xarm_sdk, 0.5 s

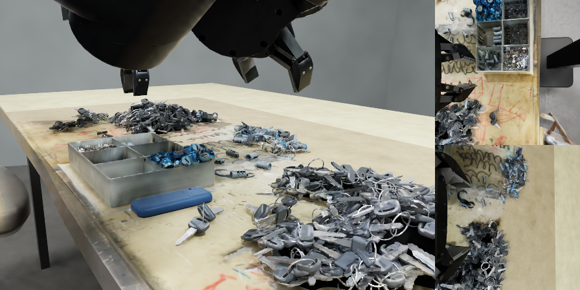R 431 -170 153, 45 5 -89, 3 -100 -4, 107. L 310 124 136, 0 -1 -100, 1 100 -1, 46. Camera 6 -637 226, 54 81 -25, 83 -55 1
right.set_servo_cartesian([430.5, -169.8, 153.1, -177.4, -26.6, 0.5])
right.set_gripper_position(850)
left.set_servo_cartesian([310.1, 123.6, 136.4, -179.6, 0.0, 179.2])
left.set_gripper_position(369)

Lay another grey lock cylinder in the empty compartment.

right.set_servo_cartesian([391.3, -115.7, 141.9, -179.7, -13.2, 1.2])
left.set_servo_cartesian([325.4, 199.1, 136.4, -179.5, 0.1, 179.7])
left.set_gripper_position(556)
